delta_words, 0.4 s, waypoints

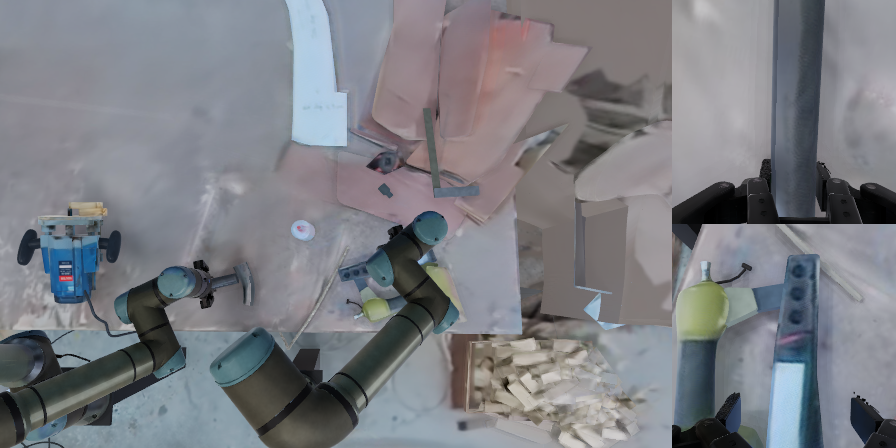R 169 1294 86, -12 98 -15, -30 11 95, 87. L -379 1384 15, 0 100 0, -22 0 98, 36. Camera 1397, 0 99 14, 100 0 0

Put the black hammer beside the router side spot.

R right 0 tipaway 0 open 1 L right 1 up 29 away 1 tipaway 0 close 36
